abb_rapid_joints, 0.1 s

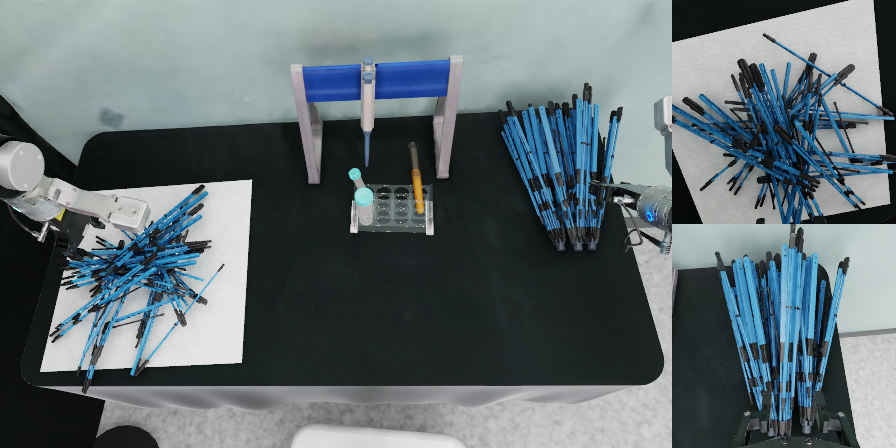R joints 41 66 -43 -94 98 46 -33, 544 -396 172, 64 -1 -77, -5 -100 -3, 40. L joints -118 66 129 -75 -8 0 -77, 446 482 197, 3 10 -99, -99 13 -2, 49. Camera 152 -11 876, 42 10 -90, 3 -100 -9
T_ROB_R: MoveAbsJ [41.4,66.1,-42.5,-94.0,98.3,46.3,-33.4], vmax, fine, tool0;
T_ROB_R: g_MoveTo 39.8;
T_ROB_L: MoveAbsJ [-117.7,65.7,129.4,-74.9,-8.0,0.2,-77.4], vmax, fine, tool0;
T_ROB_L: g_MoveTo 48.5;

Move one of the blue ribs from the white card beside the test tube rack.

T_ROB_R: MoveAbsJ [39.9,69.3,-41.4,-97.8,100.8,45.7,-34.8], vmax, fine, tool0;
T_ROB_R: g_MoveTo 39.5;
T_ROB_L: MoveAbsJ [-117.3,66.0,129.1,-73.5,-10.5,4.7,-78.1], vmax, fine, tool0;
T_ROB_L: g_MoveTo 48.0;
